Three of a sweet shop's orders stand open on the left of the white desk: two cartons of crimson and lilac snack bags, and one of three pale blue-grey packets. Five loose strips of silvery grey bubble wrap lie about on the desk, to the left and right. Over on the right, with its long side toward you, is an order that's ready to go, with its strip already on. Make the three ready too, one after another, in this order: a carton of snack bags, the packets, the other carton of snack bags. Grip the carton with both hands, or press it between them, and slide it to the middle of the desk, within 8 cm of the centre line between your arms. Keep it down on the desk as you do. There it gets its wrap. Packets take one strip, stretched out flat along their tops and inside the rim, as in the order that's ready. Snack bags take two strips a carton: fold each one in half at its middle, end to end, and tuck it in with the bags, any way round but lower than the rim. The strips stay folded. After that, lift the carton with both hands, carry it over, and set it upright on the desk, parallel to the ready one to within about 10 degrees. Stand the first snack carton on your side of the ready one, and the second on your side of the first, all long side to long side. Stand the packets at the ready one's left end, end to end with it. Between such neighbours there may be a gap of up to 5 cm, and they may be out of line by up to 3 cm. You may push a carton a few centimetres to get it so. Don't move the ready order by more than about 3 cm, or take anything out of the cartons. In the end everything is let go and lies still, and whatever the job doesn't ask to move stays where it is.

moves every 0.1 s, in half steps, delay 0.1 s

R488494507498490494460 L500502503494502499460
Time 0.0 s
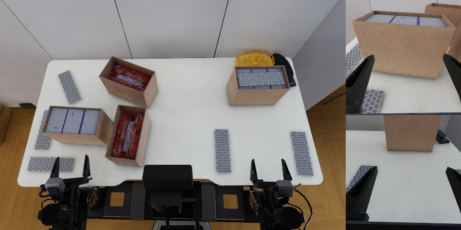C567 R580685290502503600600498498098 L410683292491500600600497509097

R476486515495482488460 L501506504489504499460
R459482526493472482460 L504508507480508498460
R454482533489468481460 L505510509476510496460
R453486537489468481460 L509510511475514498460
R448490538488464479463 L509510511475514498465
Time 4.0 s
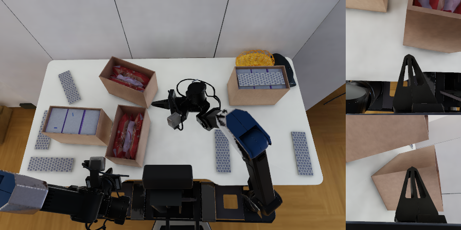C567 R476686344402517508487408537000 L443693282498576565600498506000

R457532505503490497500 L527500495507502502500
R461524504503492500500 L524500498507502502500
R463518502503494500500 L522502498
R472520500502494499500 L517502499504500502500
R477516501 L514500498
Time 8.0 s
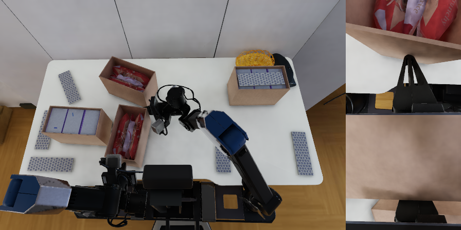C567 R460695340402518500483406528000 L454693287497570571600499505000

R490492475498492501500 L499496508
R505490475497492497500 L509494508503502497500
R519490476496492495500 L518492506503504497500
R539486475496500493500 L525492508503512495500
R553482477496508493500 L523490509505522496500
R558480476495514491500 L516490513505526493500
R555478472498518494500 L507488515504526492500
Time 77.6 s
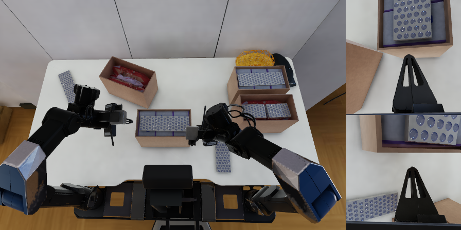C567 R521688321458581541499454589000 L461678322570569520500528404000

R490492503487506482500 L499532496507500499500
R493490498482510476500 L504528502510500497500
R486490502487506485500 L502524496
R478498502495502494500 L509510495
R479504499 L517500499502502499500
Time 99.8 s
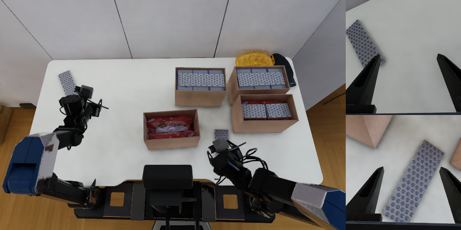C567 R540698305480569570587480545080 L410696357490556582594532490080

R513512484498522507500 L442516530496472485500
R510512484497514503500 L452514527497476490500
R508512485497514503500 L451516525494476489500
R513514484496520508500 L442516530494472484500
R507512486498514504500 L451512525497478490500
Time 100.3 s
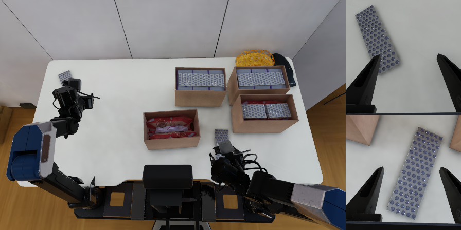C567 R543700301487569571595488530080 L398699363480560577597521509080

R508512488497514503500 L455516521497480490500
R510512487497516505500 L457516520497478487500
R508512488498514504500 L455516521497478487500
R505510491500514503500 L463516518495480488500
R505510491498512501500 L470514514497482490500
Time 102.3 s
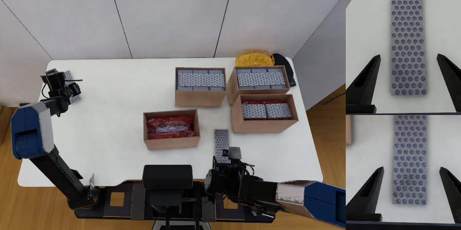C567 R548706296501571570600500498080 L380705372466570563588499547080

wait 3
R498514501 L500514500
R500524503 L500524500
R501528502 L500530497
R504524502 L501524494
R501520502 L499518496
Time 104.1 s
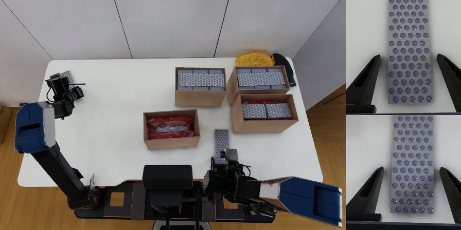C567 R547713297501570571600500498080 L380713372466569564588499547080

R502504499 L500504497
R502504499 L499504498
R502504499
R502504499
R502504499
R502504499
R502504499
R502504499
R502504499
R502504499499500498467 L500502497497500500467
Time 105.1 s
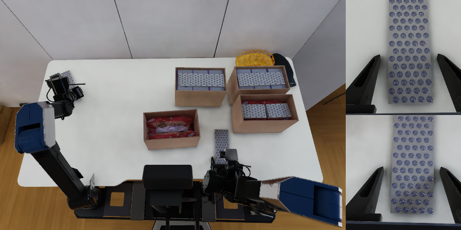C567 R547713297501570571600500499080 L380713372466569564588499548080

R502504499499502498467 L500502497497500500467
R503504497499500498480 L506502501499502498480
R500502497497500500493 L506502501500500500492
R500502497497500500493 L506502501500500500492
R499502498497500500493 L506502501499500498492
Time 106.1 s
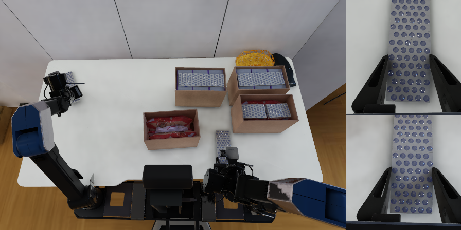C567 R548707296504573569600496499055 L382708370471574561590500543056

R490434516502474509490 L509434495508530504490
R494440524503472510490 L518444487508534504490
R495438528506474511490 L524444485510534502490
R494436534507476512490 L530446480508534501490
R493438535508476509490 L534450475507534502490
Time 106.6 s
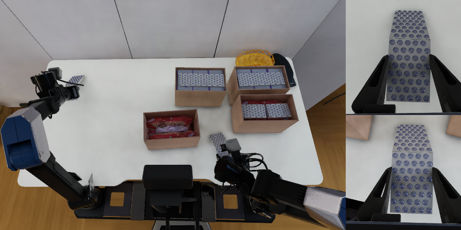C567 R546696299486576564596496527055 L389698368493573568599499512056

R495440538508476509490 L537450472508534504490
R497442537506476508490 L538450471508534504490
R501446538508476506490 L540452470507534502490
R502448537507476505490 L541452468507534502490
R507454533505476503490 L541452468508534504490
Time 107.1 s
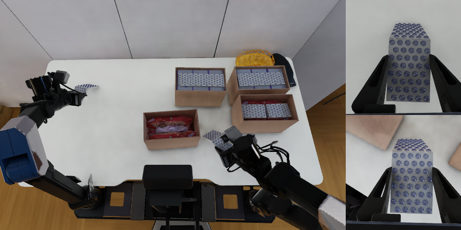C567 R542685305463574557584500554055 L401692359517574566598497479056

R508458535504476502490 L544450469508536504490
R511466532502476499490 L546454467510536502490
R512468534502476499490 L547456466510536502490
R514472533500476497490 L547456463508536504490
R517474533500476497490 L547456463508536504490
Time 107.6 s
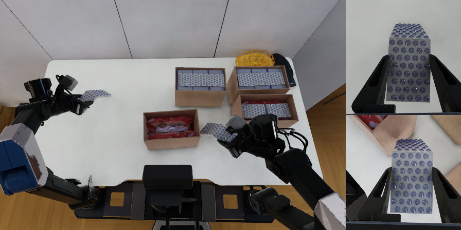C567 R542676311447572545565500576055 L414687349538573557585496448056

R517478533500474497490 L547458463510536502490
R520480533500474497490 L548460460510536502490
R518484532497474497490 L546462459508538501490
R518488532497474497490 L548462458508538501490
R516492531497472497490 L546464459508536504490
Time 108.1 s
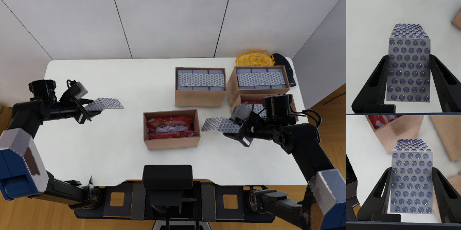C567 R544671316436571530540498591055 L427681338556572541562496422056

R513496528497472497490 L547464456508536504490
R510500525496472498490 L548464455508538501490
R506504523496472498490 L545468455508538501490
R505506519495484497490 L526476475508522501490
R503506516496486498490 L522478479508518501490
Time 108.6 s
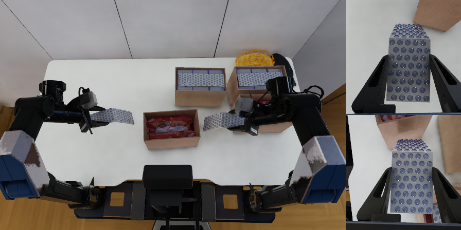C567 R545669320431572512515498599055 L438676326567571521535496406056

R502504512499482498490 L522478476510522502490
R502502512499482498490 L524478475507522502490
R502504509499488498490 L517482486507514502490
R501504507497492500490 L512484490508512501490
R499502506499492498490 L511486491508512501490
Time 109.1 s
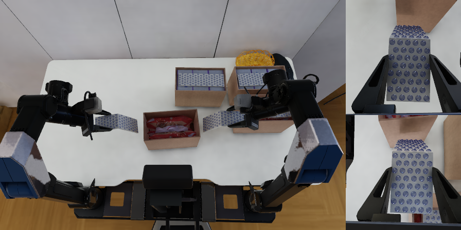C567 R545670322430571502502499600055 L444673320570571511520496402056

R501502507500492497490 L511486491508510501490
R501502504502492499490 L509488492508508501490
R500502503500492500490 L508488494507508502490
R500500503500492500490 L508486494506508501490
R500500503500492497490 L508486494508508501490
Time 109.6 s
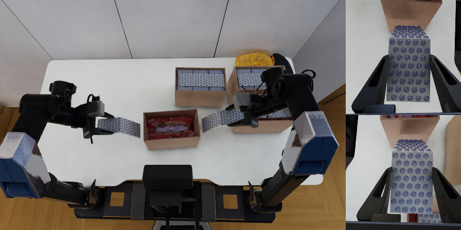C567 R544670323429570496494500600055 L447672316571571505511497401056

L504490499508506501490
L501492502508502501490
L498492504507500502490
L498492504507500502490
L498492507508500501490
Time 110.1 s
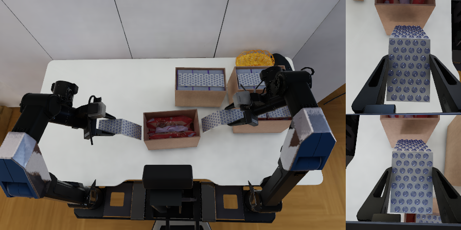C567 R544671324429570495493501600055 L448672315571571503508497400056

L498492507508500501490
L497494505
L498496504
hold
hold
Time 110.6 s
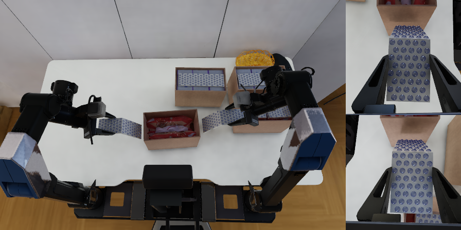C567 R545671324429571495493500600055 L448671316571571504508499400056

hold
hold
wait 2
R470500499 L530500501
R441500495 L559498503
R451498491 L549498496
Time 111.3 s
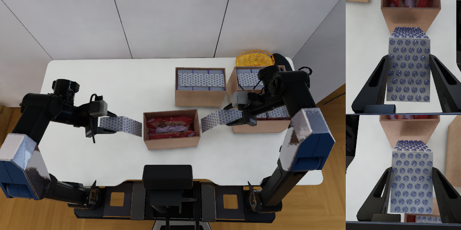C567 R542671324430571494494502600055 L451670318570571507509500400056

R450496490 L550502495
R438498494 L562504500
R430500491 L568504498
R430500488 L570504497
R426500489 L572506500
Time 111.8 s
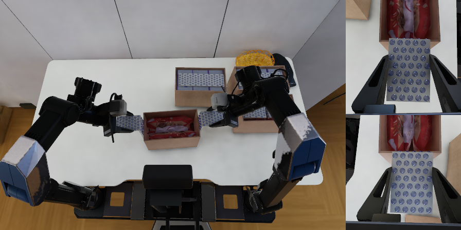C567 R527671322430571494493502600055 L465670318571571507509501400056

R430500491 L571508501
R429500489 L571512501
R425504492 L575510503
R442504493 L557506500
R454510494 L545512501
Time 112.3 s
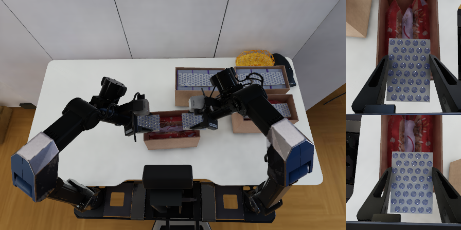C567 R511671320430571495493500600055 L481671318571570506508501400056

R456514497 L544518503
R470512499 L531516500
R486524499 L516526497
R494532502 L506534501
R496534501 L503538497
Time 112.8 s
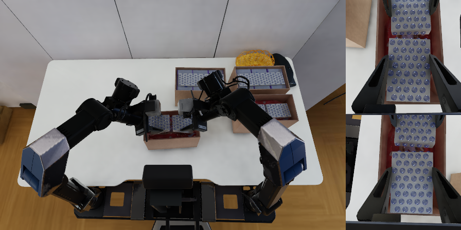C567 R504674320430571494492499600055 L488673319571570507507502400056

R497522500 L502526496
R502518499 L499522496
R503518500 L499522498
R503518500 L497524497
R503518500 L497522497
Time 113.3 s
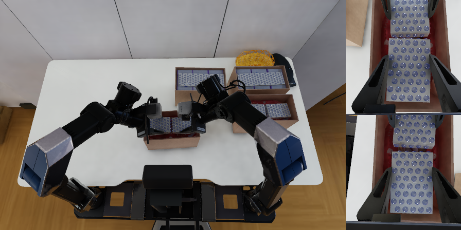C567 R504679320430571494492500600055 L488678319571570506507502400056

R501516502 L497522497
R503516500 L496522498
R501512502 L497518500
R501506502 L499512498
L499508498
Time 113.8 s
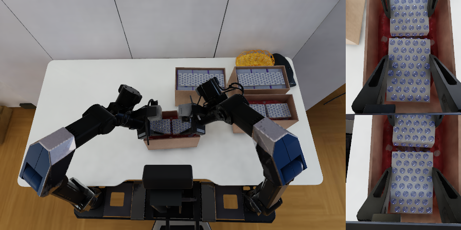C567 R504683320430571494492500600055 L488682319571570506507501400056

L499506498
L499506498
L499506498
L499506498
hold
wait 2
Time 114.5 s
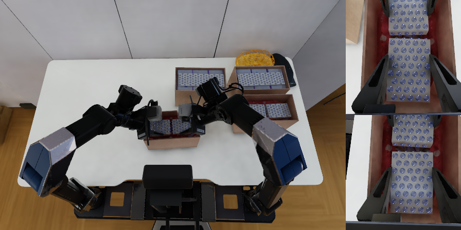C567 R504683320430571494492500600055 L488682319571571506507501400056

hold
R500500500500500500514 L500500500499500498514
R500498500500500500512 L500498500499500498512
R503486500500500500508 L498486501500500500508
R506474501 L496474501
R510454502 L491452502
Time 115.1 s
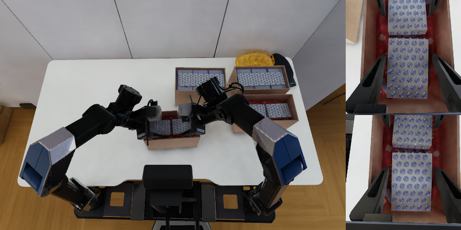C567 R504681320430571494492501600065 L488681318571571505507500400066

R513442503 L490438500
R507458502 L494456502
R503482503 L498478501
L499494498
hold
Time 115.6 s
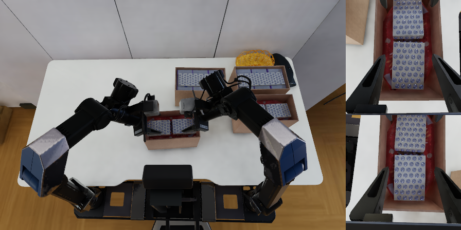C567 R505673320430571495492500600065 L486674319571571505508500400066

hold
hold
R520498499508502494460 L480498498500500497460
R540498498516504484460 L461498496501500494460
R560496497521508478460 L439500496501498492460
R567490496524508475467 L431500495501498489467
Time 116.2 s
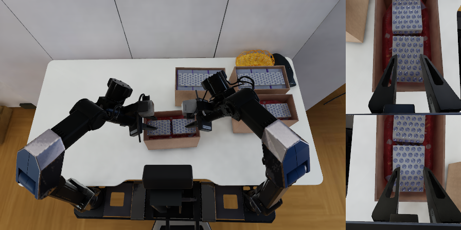C567 R510674321435576500493494600027 L482673318573569504506500400027

R567494496524508472479 L427512496501496489480
R563498497524506472500 L428522498501496489500
R547516497523506471500 L452544498498496488500
R536532499521506469500 L474560503498498488500
R512542498520504473500 L493554501498500491500
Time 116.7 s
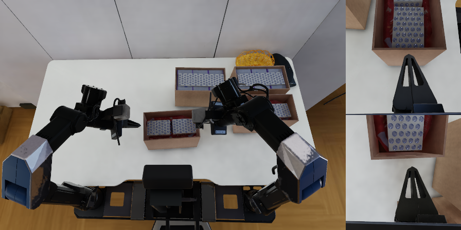C567 R525677322458589520496476597000 L468678318580560506507501400000

R496544498516502479500 L501536502
R490536498511500485500 L504522502499500498500
R482520497506498492500 L513512500500502497500
R476508499 L518506500
R476504499 L517502499
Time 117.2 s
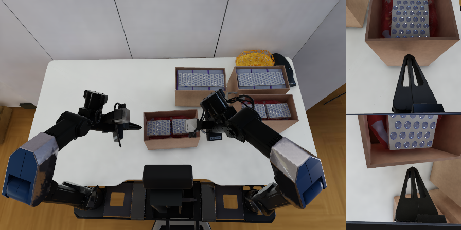C567 R525684321471591530494467594000 L469684318582557506507501400000

R480504501503498500500 L514502498
R481502503 L511502501
R482500500501500502500 L511502501
R482502500500500503500 L513502500502502499500
R476500499 L516502500
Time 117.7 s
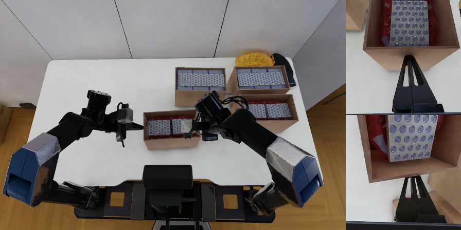C567 R522684322472591532494465594000 L471684318582557506507501400000

R476500499501496504500 L516502500
R476498499502494506500 L513500497
R475498498501494507500 L513500497
R475498498501494507500 L513500497
R475498498501494507500 L513500497
R475498498501494507500 L513500497
R475498498501494507500 L513502497
R475498498501494507500 L513502497
R475498498501494507500 L513500497
R475498498501494507500 L513500497
R475498498501494507500 L513500497
R475498498501494507500 L513500497
R475498498501494507500 L513502497
R475498498501494507500 L513502497
R476480496501494507500 L512482495
R478462495501494507500 L511462494
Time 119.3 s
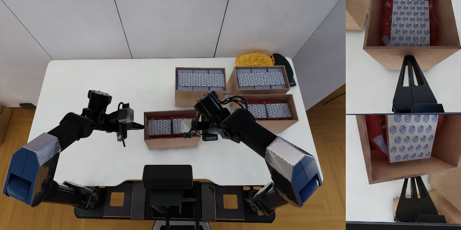C567 R523684322473591532494466594000 L471684319582557507508501400000

R478438474502494509500 L511442470
R479426453505496509500 L513426453503504495500
R501438442505494509500 L534436441508506494500
R521454444506494511500 L555456444508506494500
R527468451506496511500 L562472449508508494500
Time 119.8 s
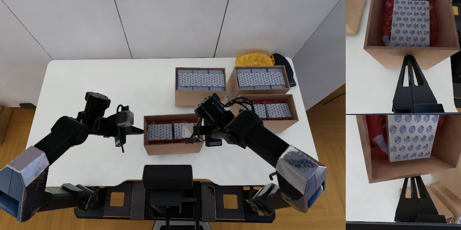C567 R525676313475592529494468595000 L474675310581559506509498400000

R537474467507496512500 L572478464506510492500
R547478482507496512500 L581482479506508492500
R552478491506498513500 L584482485506508492500
R553480495506500513500 L588486490505508493500
R557482497506500511500 L590484493506508492500
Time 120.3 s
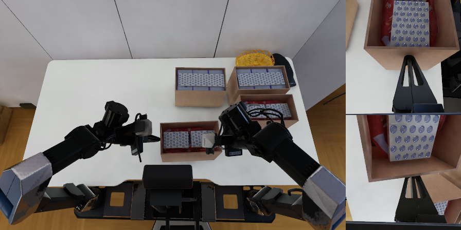C567 R540675307475592529493468595000 L488673304581559506508499400000

R557484497505500509500 L590482496505508491500
R557486497503500510500 L591480497505508491500
R560488497503500510500 L592480499505506491500
R560490497503502510500 L592478499505506491500
R560492497503504510500 L594478497505506491500
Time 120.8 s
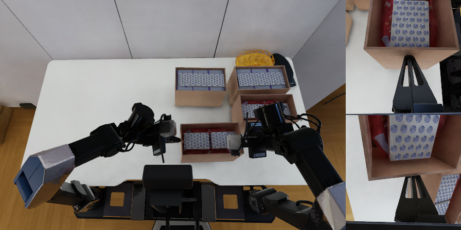C567 R557674305474592529493468595000 L506674304581559504505499400000

R561492496502504509500 L595480499505506491500
R560494494499504508500 L594480497505506491500
R560494497499504508500 L594480497505506491500
R561496499499504511500 L596482496504506492500
R560498497498504510500 L593482496502506490500
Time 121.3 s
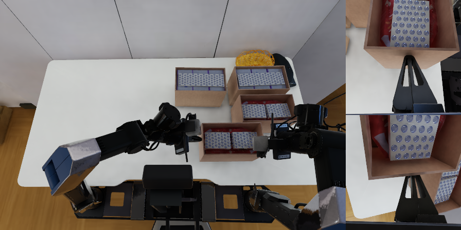C567 R575673305475591532494466594000 L523673304581559503504500400000

R561500496496506511500 L594484495502504490500
R561500496496506511500 L594484495504504492500
R560500497496506511500 L593482493504504492500
R558506498496504511500 L593488493502504490500
R560512497496504511500 L593492493502504490500
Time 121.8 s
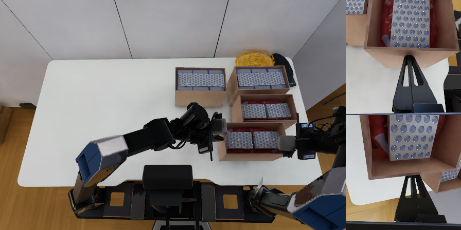C567 R593673305475591532496466594000 L542674305581559502503500400000

R557514497495504512500 L589494494504504492500
R547530497495504512500 L580510493504504492500
R539546496495502512500 L572524492502504490500
R523546496496500511500 L556524492501502492500
R506544495496500511500 L539522494504502492500
